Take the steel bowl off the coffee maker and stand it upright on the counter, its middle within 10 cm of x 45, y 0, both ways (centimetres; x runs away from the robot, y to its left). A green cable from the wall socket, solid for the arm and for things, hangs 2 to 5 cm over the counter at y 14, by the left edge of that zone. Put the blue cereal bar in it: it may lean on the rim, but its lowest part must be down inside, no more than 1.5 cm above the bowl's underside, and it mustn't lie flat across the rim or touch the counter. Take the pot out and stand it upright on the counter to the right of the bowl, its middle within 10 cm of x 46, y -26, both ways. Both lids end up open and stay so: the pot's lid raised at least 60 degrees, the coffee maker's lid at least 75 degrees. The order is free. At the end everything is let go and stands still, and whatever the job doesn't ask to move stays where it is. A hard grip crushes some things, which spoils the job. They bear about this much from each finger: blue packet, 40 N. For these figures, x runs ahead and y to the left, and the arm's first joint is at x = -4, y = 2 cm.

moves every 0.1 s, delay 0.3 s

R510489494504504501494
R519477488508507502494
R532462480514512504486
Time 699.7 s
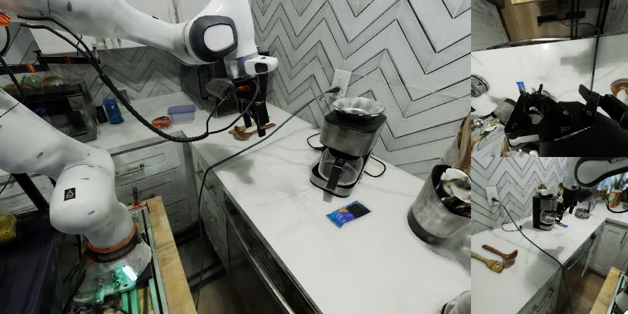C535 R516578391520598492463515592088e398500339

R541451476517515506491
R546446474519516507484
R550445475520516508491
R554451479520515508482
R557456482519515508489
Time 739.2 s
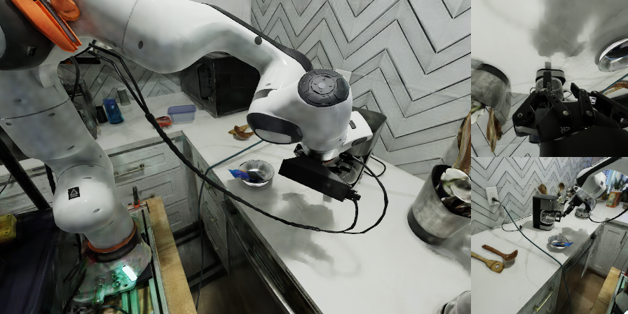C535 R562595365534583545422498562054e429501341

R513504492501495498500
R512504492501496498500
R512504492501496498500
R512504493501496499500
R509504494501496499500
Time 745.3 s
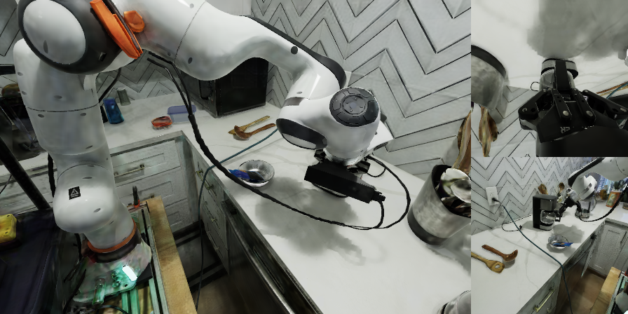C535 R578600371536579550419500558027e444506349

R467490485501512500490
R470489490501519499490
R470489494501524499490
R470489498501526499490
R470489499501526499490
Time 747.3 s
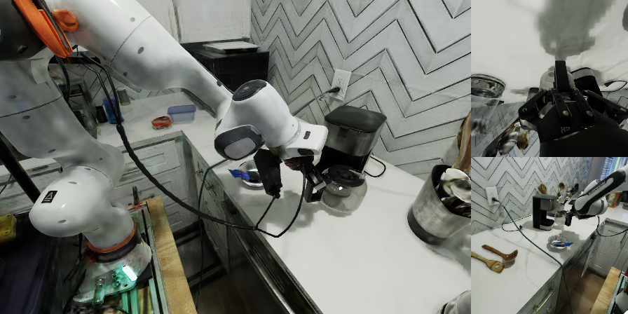C535 R559601357559580506490499600027e421500346

R486492491498523496490
R484494489498526497490
R483495487497528498490
R483496486495529498490
R484495485494530498490
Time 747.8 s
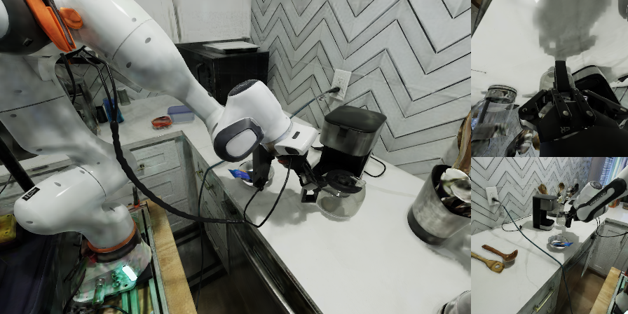C535 R557603357559580495512497599027e419500354

R487493484494530498490
R490491484493531497490
R492494484493526497490
R494497485494521497490
R495499485494516497490
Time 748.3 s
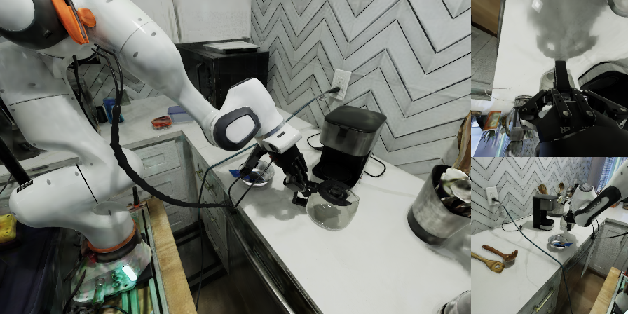C535 R551607356552582476546497589027e416503368

R496498486495512497490
R497497488495510498490
R499494490496507498490
R500494491496505498490
R500496492496504498490
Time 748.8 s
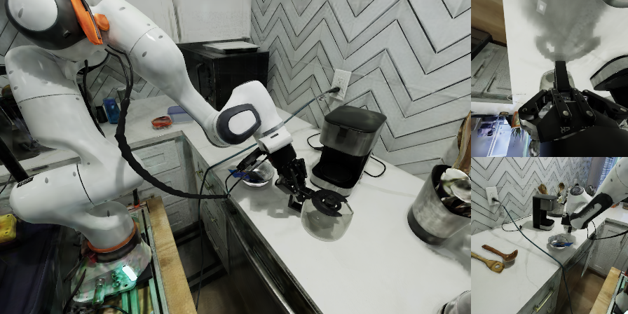C535 R548611354546581464564498577027e415507378

R500499492496503498490
R500500493496503498490
R499499493496502499490
R498499493497502499490
R498499493498502499490
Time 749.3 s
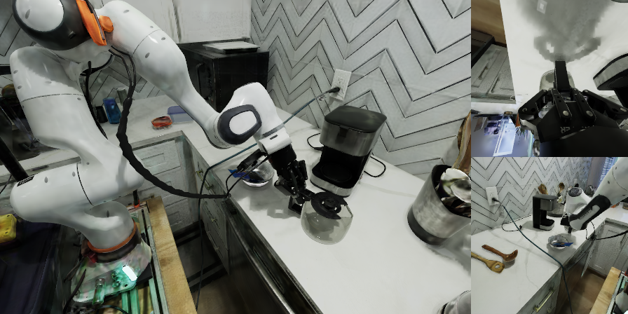C535 R548611353545580461567499575027e415508380

R498499493498502499490
R498499494498502499490
R498499494
R498498495
R498498496
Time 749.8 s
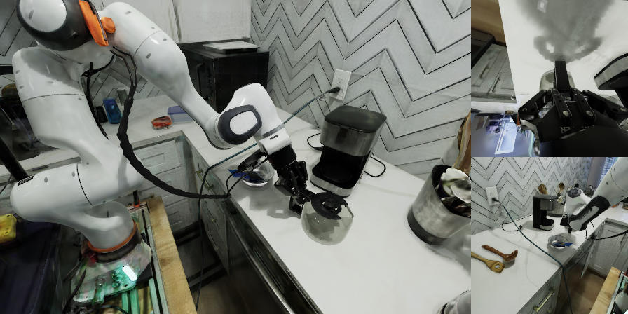C535 R549612353545580460567499574027e416509381

R499498498
R500498499
R500498500
R501498501
R501498501
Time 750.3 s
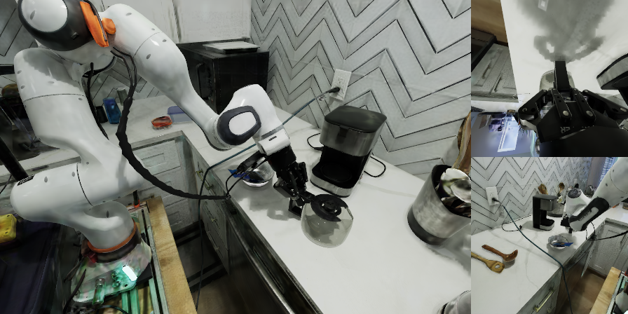C535 R548612351545579459568500573027e415509382

R501498501
R501498501
R501498501
R501498501
R501498501
R501498501500500500525
R501498501500500500525
R501498501500500500525
R499501501500500500517
R497505500501500501508
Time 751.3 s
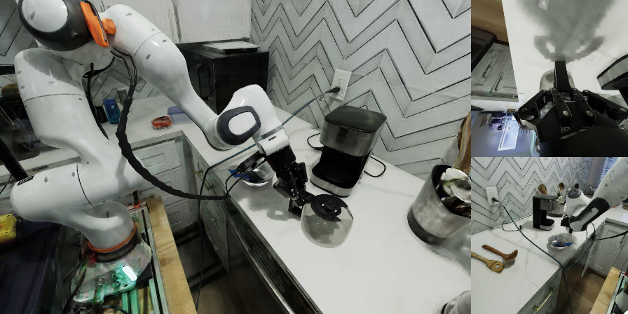C535 R548611351545579458568500573031e415510382

R496506499
R496506499
R496506500
R497505500
R498504501
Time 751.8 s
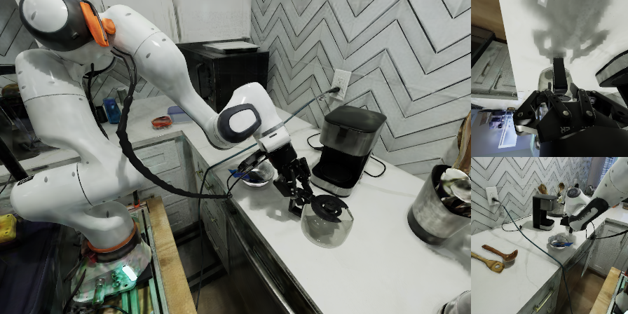C535 R549610351546578457568500573052e415510383

R499503502
R500501502
R499487503505500506520
R498472503510500511520
R503465502515499516535
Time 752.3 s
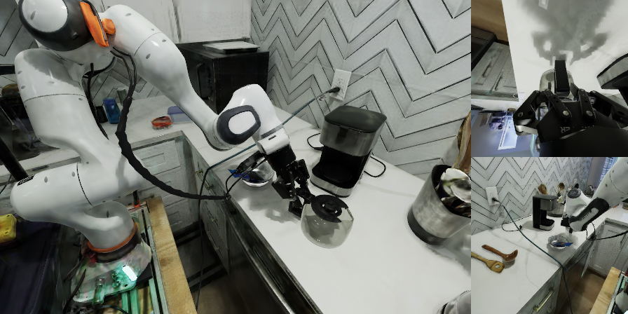C535 R548611351545579458568500573052e415509381

R509466501519498520525
R521482493521497521515
R531494486521497520505
R531502489518497516500
R535505487518497515500
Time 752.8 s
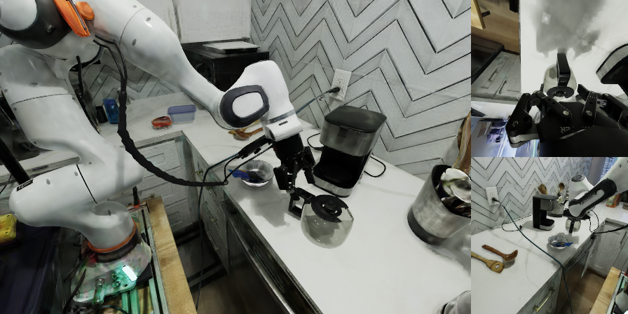C535 R547601349533588465570502571086e415504370

R535504486516497513500
R535501485514498511500
R531499488512498509500
R528497490510498507500
R525495492508497506500
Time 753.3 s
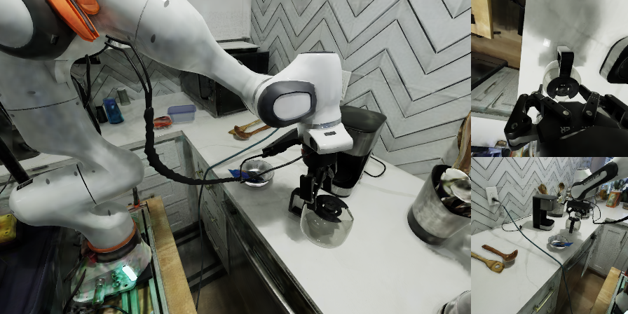C535 R555603341514598483570502572089e431502349

R522493494507497505500
R519492495506497504500
R517491497505498503500
R515491497504498502500
R515491497504498502500
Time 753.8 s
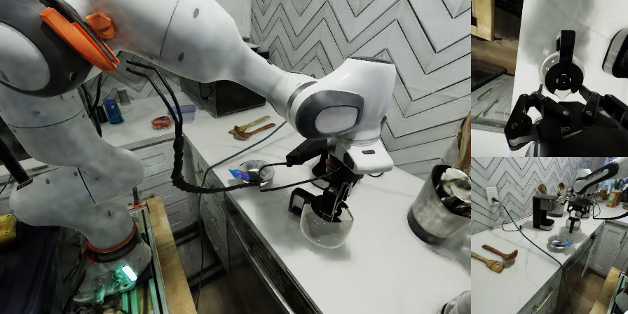C535 R562605336504600494570501572089e443505333

R514490497503497502500
R513490497503497501500
R511489499502497500500
R509489500
R507488501
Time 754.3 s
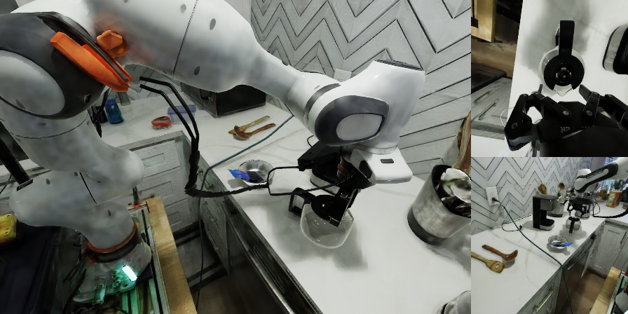C535 R565606334500600499570501572089e448509327

R506488501
R505488501
R505488500
R504489500
R502493500
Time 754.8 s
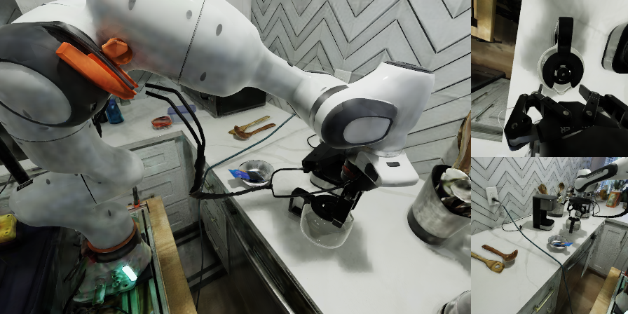C535 R566606334499600500569500572089e450510326

R500496500
hold
hold
hold
R498505501
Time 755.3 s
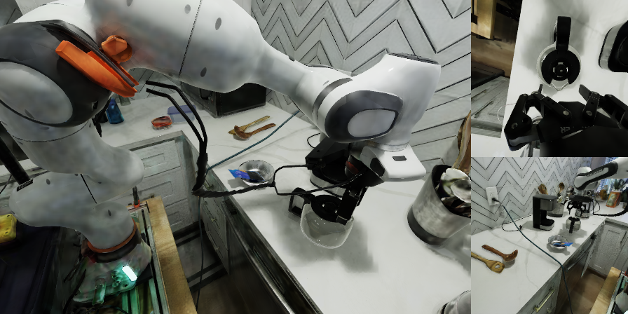C535 R567603333500600500568500574089e450510326

R497509501
R497512501
R496514502
R496514502
R498514503
R497512504
R496510506
R497507505
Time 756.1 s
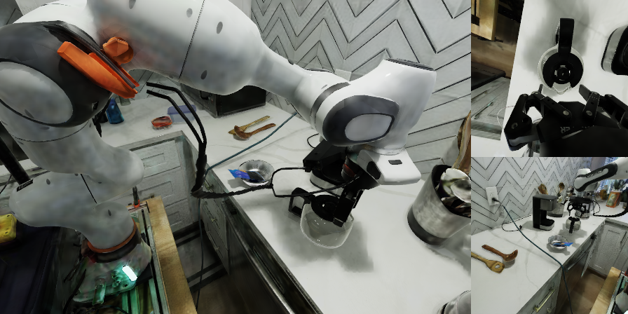C535 R566606334499600500567501574089e450510326

R498505504
R499503503
R499502502
R498501501
R498500500
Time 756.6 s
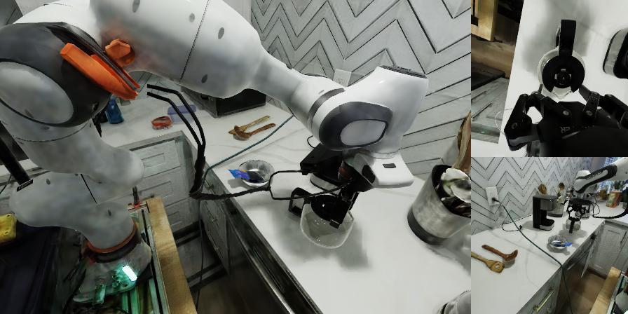C535 R565608335499600500567501574089e450510326

hold
hold
hold
hold
hold
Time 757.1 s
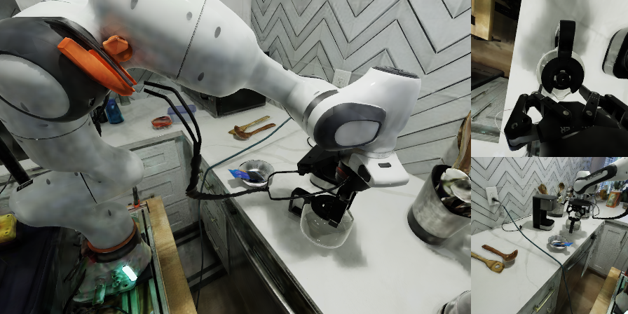C535 R565609336500600499567500574089e449509327

hold
R501501502
R501501502
R501501502501500501482
R501501502501500501482
R501501502500500501485
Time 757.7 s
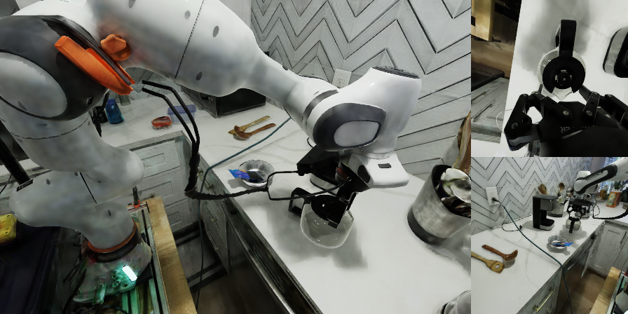C535 R564609335500600500568500573089e448509327

R500501502500500501488
R500501502500500501488
R500501502500500501488
R500501502
R500501502
R500501502
R501501501
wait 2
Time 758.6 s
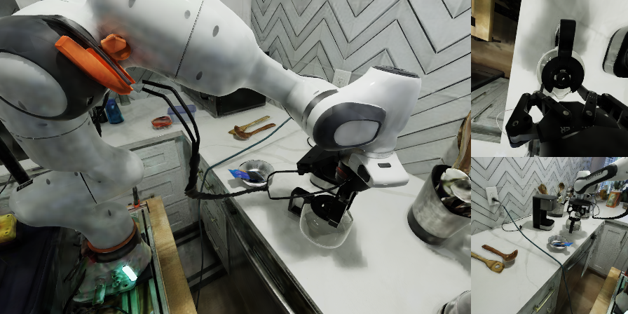C535 R564608335500600500568500573083e449509327

R501501499
R501501499
R501501498
R500501498
R500501498
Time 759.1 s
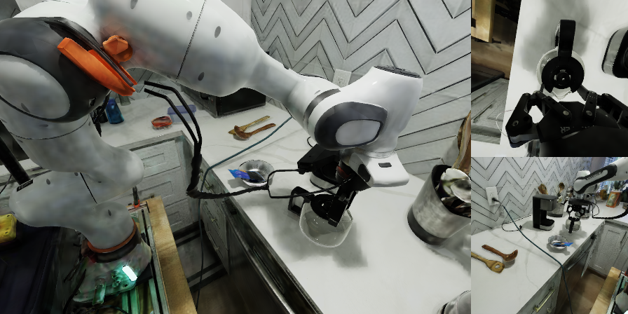C535 R564608336500600500568500573083e449509327

R500501498
R500501498
R500501498
R500501498
R500501498
R500501498
R500499498498500498490
R500497498496500496490
R500495498495501493490
R499493499493501492490
R497490499492501490490
R496488500491500489490
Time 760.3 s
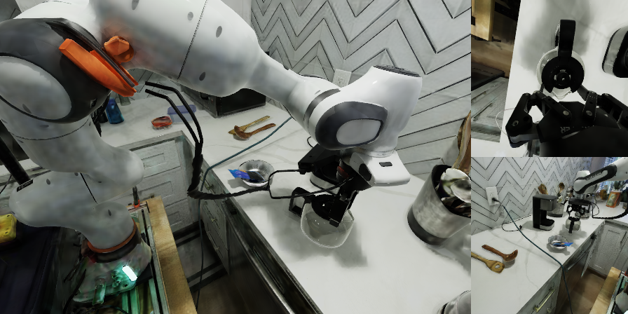C535 R565608335501600499568500574083e449509327

R495485500490500488490
R494483499488501487490
R494482499487501486490
R493481499487501486490
R492480500486501485490
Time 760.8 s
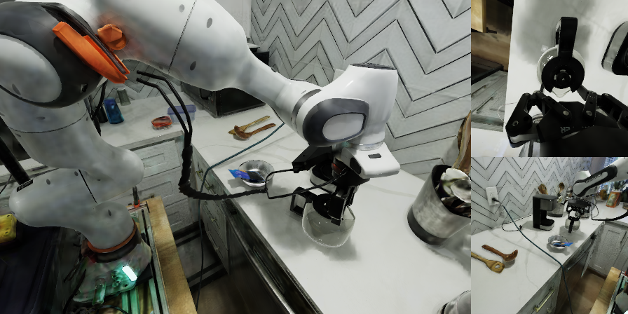C535 R566607336510599491567500574083e445506332

R491480499486501484490
R490479500485501483490
R489479500484501482490
R488479500484501482490
R488479501484501482490
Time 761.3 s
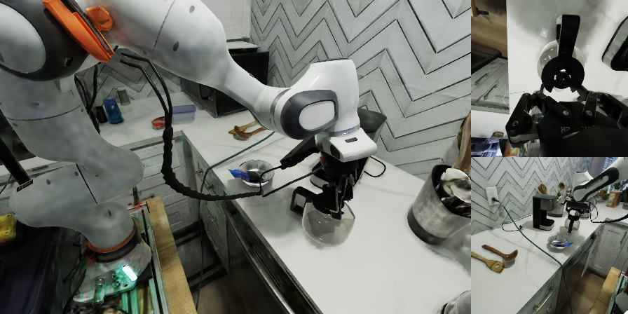C535 R567603336525594477567500574083e438503341

R487480502485501482490
R486480502485501482490
R486480501485501482490
R486481499485502482490
R486481499484502482490
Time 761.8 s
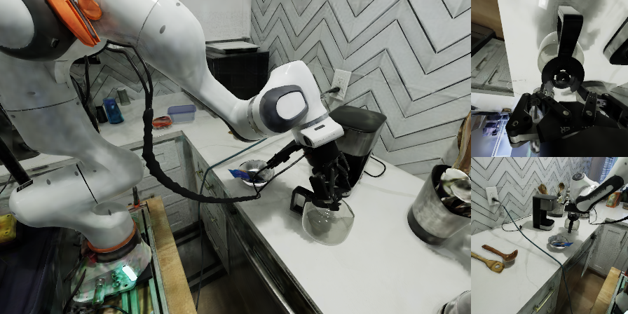C535 R565598338543581461567500574083e429501351

R486482499484502482490
R486482499484501482490
R487483499483501482490
R487484499483501483490
R487485499482502483490
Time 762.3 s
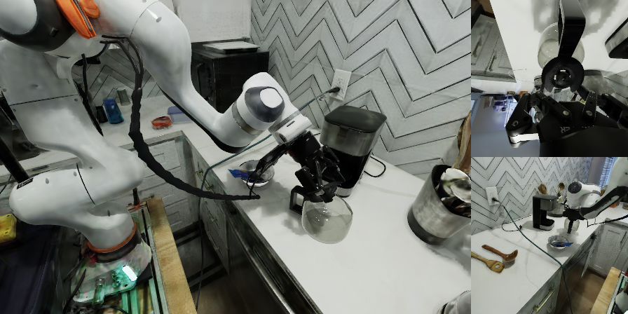C535 R563593341557563448567499574083e422503364

R487486498483502483490
R488487497484502484490
R490489496486501486490
R491490495486501487490
R491490495486501487490
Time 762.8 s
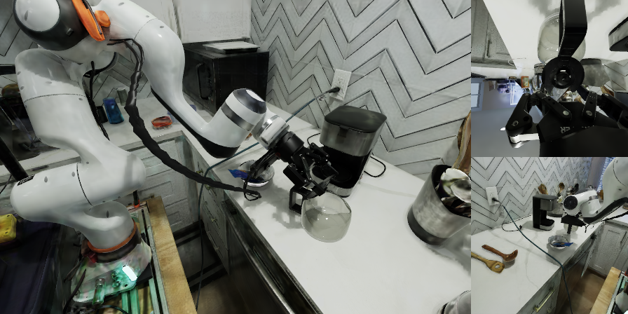C535 R560590344567542439567499574083e414510383

R492491495487501488490
R494493494490501492490
R497495492492502495490
R499496491494502497490
R500497491496502498490
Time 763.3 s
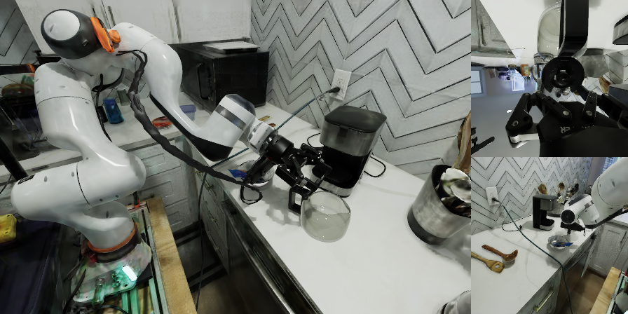C535 R557588346572524435567498574083e409521397

R500498491497502499490
R500498491
R500498492
R500499495
hold
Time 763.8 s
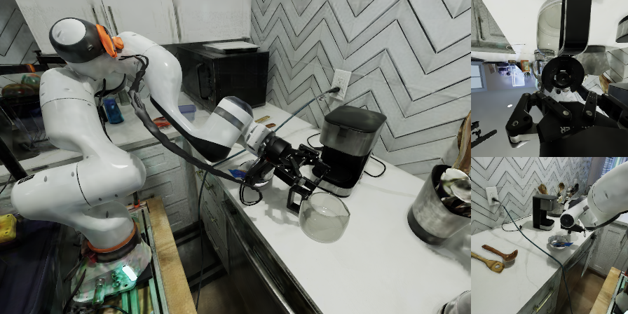C535 R556587345573519434567500574083e407525402

hold
hold
hold
hold
hold
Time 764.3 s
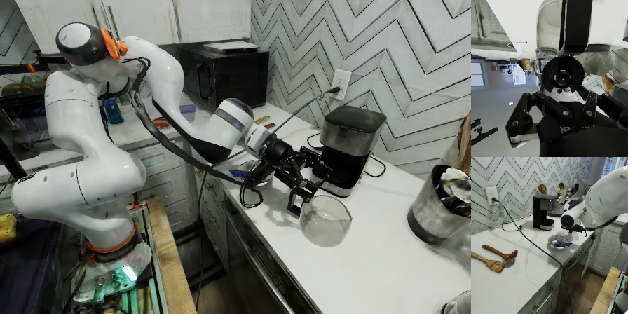C535 R556587343572517433568501573083e408528404

hold
R500500501501499500514
R500500501501499500506
R500500501501499500506
hold
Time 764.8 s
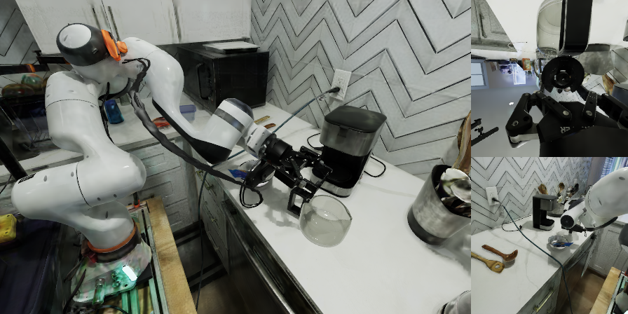C535 R556587343572517432568501573083e408528404

hold
hold
hold
hold
hold
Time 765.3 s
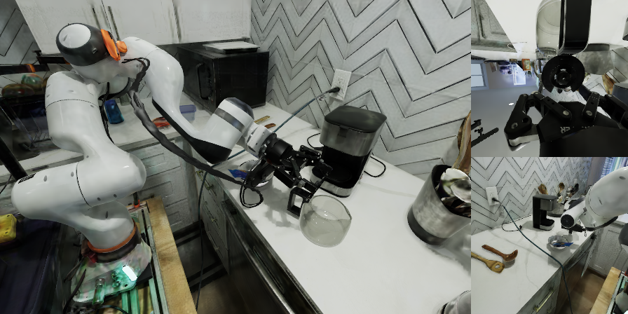C535 R556586343572518433568500573089e407528404

hold
R493488505504500506500
R486476511509500511500
R485472516513497516500
R486480517515494521500
R493497512513488522500
R500508509511483521500
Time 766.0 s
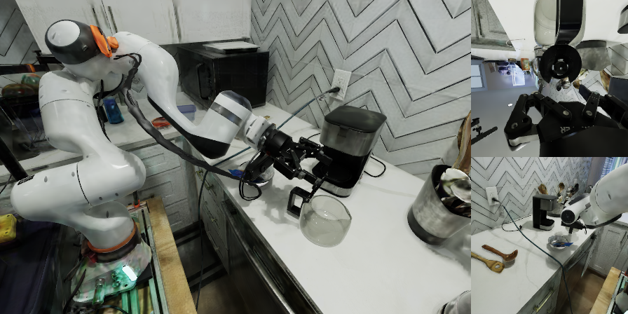C535 R555579346573520435567498574089e404524400

R507515510509479520485
R511515511506477518485
R512514513504476517469
R513514515503476516479
R513514516503475516463
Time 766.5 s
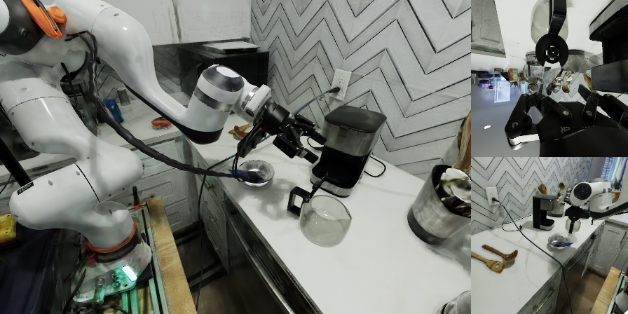C535 R554571352578542454551499586081e397510379

R514514517503474515472
R514514514502478513463
R512515511501481512474
R511514511501484510484
R510511511500485509494
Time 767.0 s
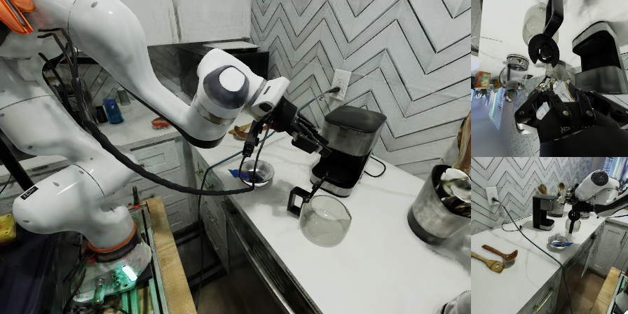C535 R557571357581556480523501597039e401502360

R510509510500486508482
R510509509500486508482
R509509508500486508485
R509510507499486508495
R509510508498486507500
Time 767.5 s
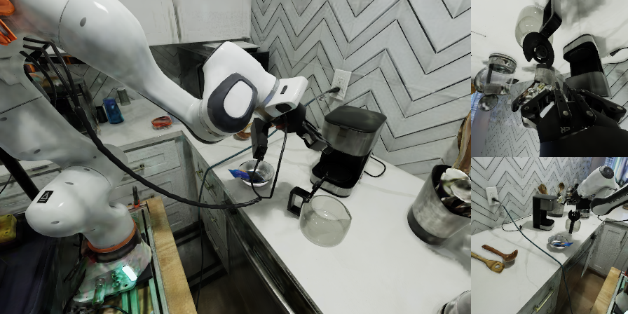C535 R560572360577564498503500600010e406499345

R509510509497486506500
R509510510497485505500
R510510511497485504500
R510511512497481504500
R511511514497476503500
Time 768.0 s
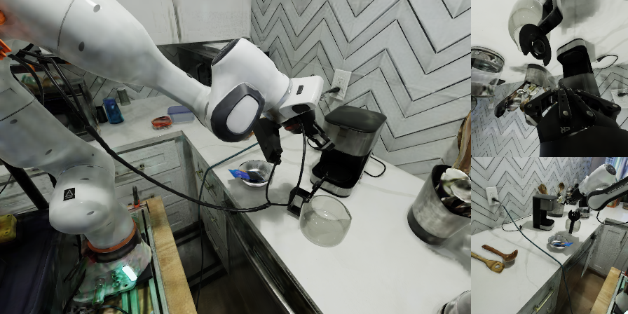C535 R562573362574567511486498599000e410499333

R509511514498473503500
R506509515498471503500
R504507516499469503500
R502505517500468503500
R503502518502474502500
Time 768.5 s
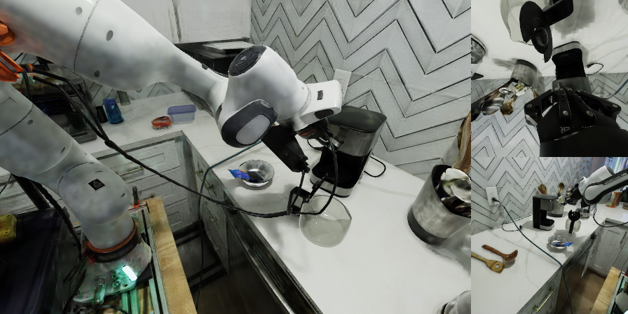C535 R567575365569568526463501593000e418502322

R503500519502480502500
R503499519502485501500
R504498518501488501500
R505498516501489501500
R506498514500490501500
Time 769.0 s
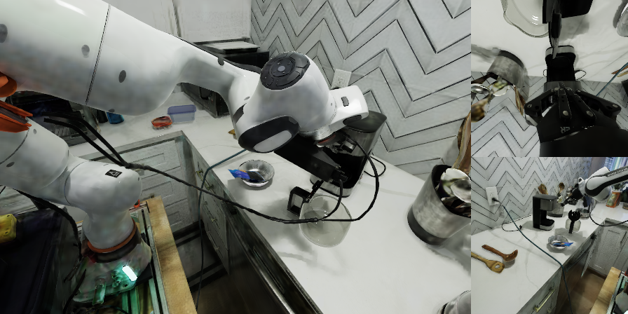C535 R569578368558569544439501579000e425508307

R506498513500491501500
R504497510501493501500
R502497508501494501500
R500497506501495501500
R500497506501496501500
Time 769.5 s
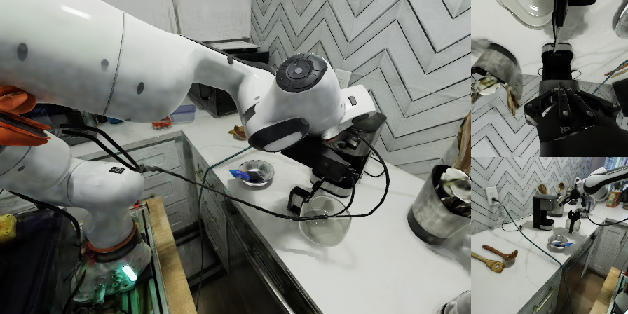C535 R571578372554569548432501573000e430510304

R500497506500496501500
R500497506500496501500
R500497505500497501500
R500498502
hold
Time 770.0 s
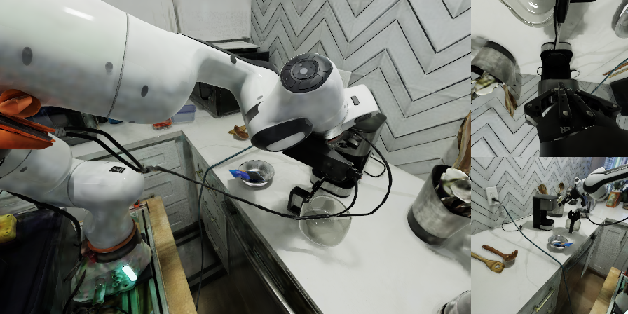C535 R572578372552569550430500572000e431511304

hold
hold
hold
hold
R505497503
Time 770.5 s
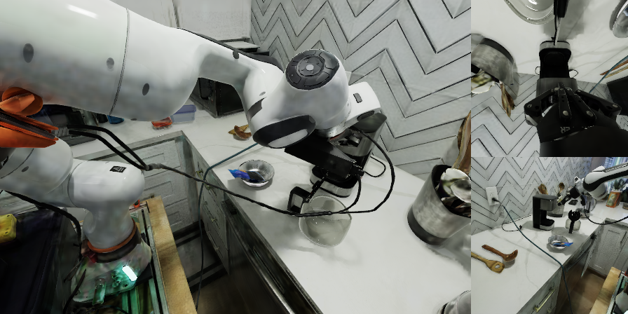C535 R572577373550569551429500570000e431511304

R509493507
R509485507
R507479505
R505474502
R503471500
R504466503
R506462505
R512451511499503501500
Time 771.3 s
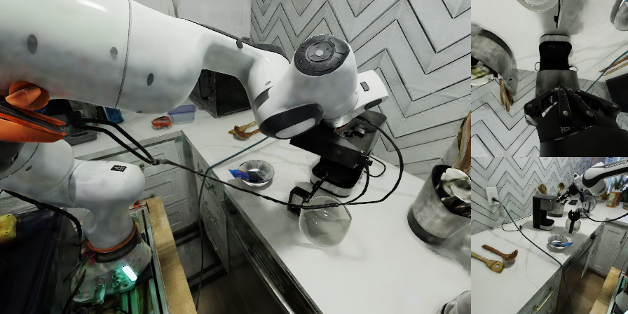C535 R574571376550568553427500569000e432511305

R518443517498503501500
R526438525498503501500
R532437532498503501500
R540443539498504501500
R545448542498504501500
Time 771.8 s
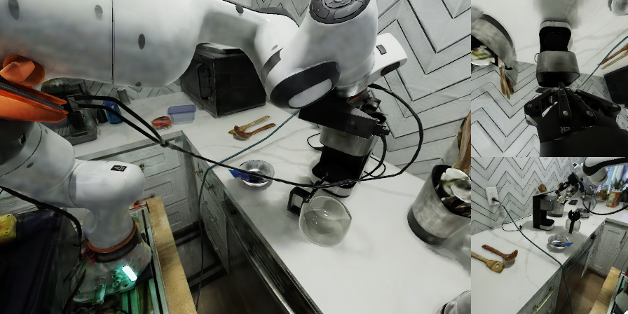C535 R577555379549568554427500568000e434509309

R543459540497505500500
R536468533498504500500
R529477523498504500500
R525485513498504501500
R519492504499504501500
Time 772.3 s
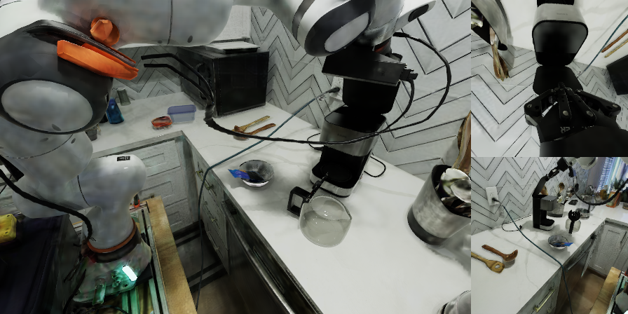C535 R591537395549568554426499568000e446509323

R517496504500503501500
R516498503501503501500
R516499504501503501500
R515499505
R514499505
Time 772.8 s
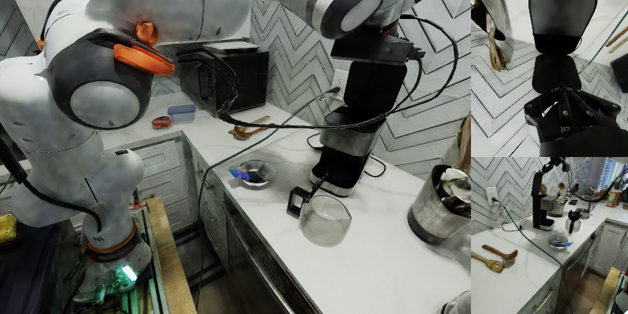C535 R597532402550569552427501568000e454512329

R513499505
R513499504
R512499503
R510499501
R508499499
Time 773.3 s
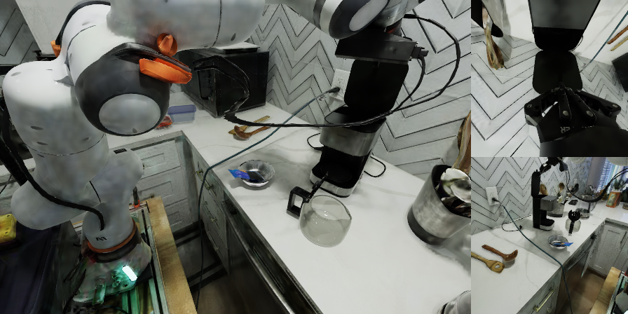C535 R601532404550569553427500568000e459514330

R507499497500503501500
R506499496500503501500
R505500497
R503500498
hold
